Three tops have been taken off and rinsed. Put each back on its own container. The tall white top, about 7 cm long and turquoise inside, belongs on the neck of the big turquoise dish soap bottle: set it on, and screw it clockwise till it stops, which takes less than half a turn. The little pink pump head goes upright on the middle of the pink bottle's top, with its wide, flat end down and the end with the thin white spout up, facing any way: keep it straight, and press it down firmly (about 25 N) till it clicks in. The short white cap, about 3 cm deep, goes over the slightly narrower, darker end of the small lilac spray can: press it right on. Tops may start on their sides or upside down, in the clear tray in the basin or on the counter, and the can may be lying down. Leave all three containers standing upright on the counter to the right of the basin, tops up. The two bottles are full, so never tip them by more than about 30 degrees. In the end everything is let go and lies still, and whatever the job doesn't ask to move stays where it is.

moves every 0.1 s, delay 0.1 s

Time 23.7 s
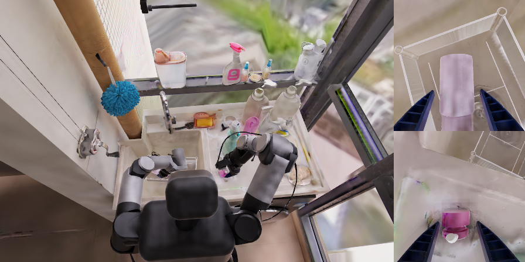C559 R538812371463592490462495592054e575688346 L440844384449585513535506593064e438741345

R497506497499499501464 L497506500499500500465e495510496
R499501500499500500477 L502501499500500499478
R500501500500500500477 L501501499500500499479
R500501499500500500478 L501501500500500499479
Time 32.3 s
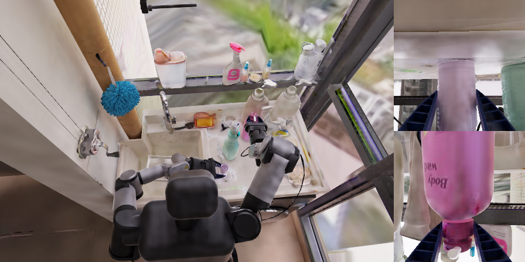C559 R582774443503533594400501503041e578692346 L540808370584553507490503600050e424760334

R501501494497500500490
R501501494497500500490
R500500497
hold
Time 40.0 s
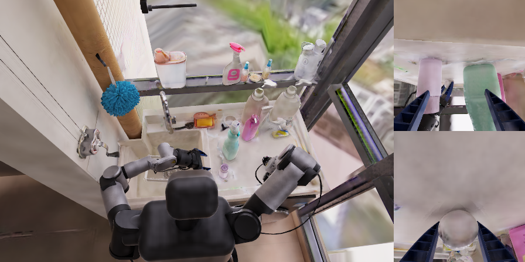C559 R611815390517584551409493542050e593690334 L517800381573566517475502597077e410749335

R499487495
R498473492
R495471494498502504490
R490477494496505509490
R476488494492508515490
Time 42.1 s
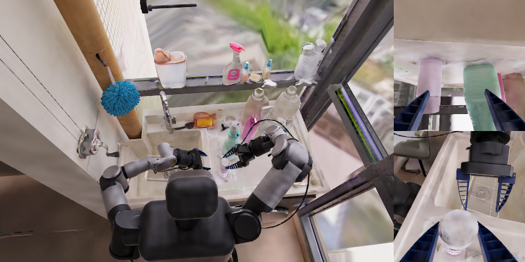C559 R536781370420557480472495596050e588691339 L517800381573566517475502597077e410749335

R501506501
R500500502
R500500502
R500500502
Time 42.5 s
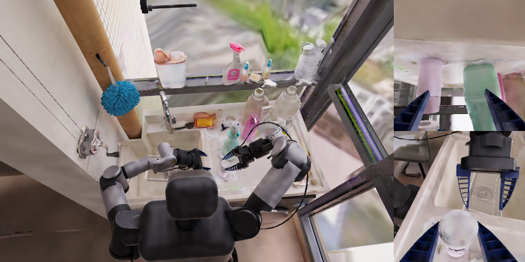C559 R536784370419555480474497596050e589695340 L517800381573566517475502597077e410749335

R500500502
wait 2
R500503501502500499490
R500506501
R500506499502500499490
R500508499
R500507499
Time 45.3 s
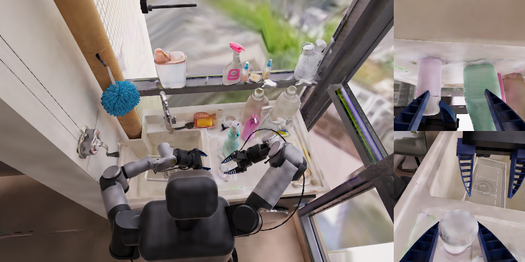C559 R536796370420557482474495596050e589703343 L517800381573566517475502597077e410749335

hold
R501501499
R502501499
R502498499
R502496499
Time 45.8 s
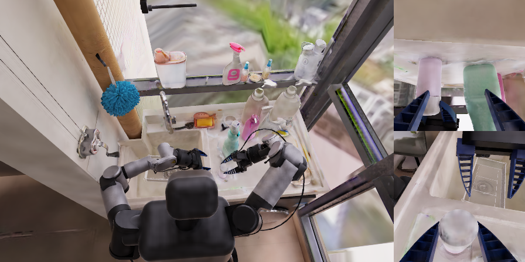C559 R536796370420557482474494596050e589703343 L517800381573566517475502597077e410749335

R501497499
hold
hold
hold
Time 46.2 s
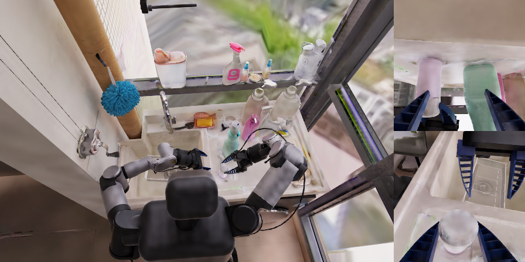C559 R537796370420557482474495596050e589702342 L517800381573566517475502597077e410749335

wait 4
R500501500
R500503500
R500503500500500500528
R500501501500500500528
R499500501500500500521
hold
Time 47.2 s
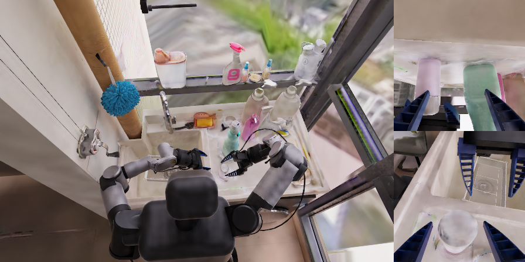C559 R537796369420557482474495596075e589703342 L517800381573566517475502597077e410749335

hold
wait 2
R510493503
R521486506
R530481508
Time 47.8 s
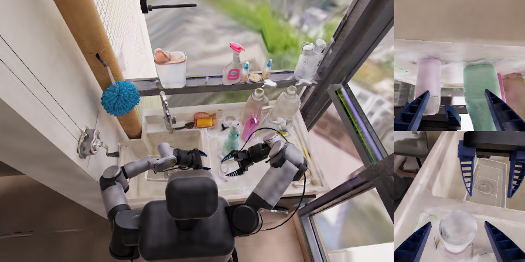C559 R539794370420556481474495596077e590702342 L517800381573566517475502597077e410749335

R532479509
R529481509
R526484507
R515492504e507502495
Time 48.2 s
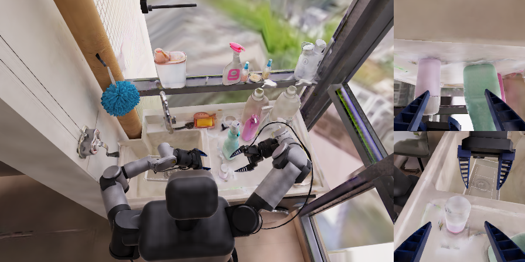C559 R550786373420556481474495596077e592702340 L517800381573566517475502597077e410749335

R507499501e505503496
hold
hold
hold
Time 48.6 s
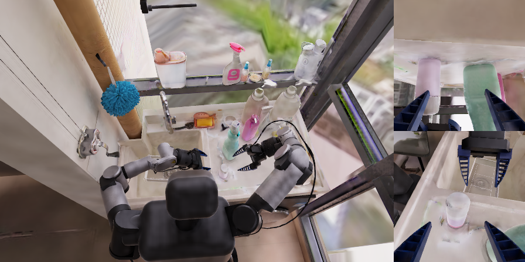C559 R553785373420557481474495596077e593702339 L517800381573566517475502597077e410749335

hold
hold
hold
hold
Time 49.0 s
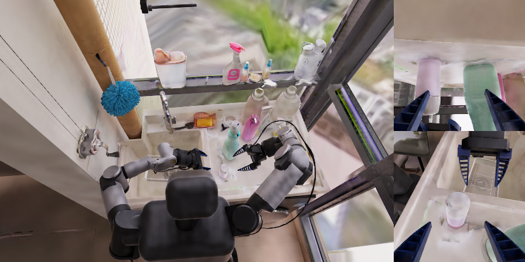C559 R553785373420557481474495596077e593702339 L517800381573566517475502597077e410749335

hold
hold
hold
hold
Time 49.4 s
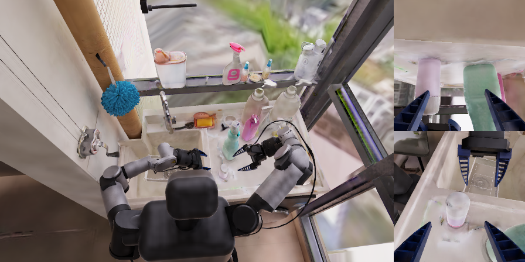C559 R553785373420557481474495596077e593702339 L517800381573566517475502597077e410749335

hold
hold
hold
hold
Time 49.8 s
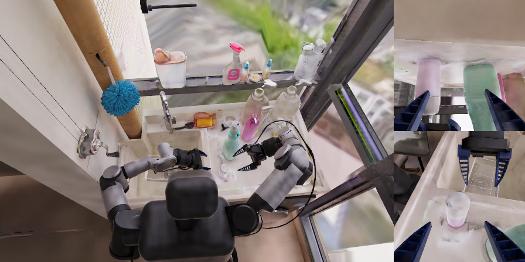C559 R553785373420557481474495596077e593702339 L517800381573566517475502597077e410749335

done
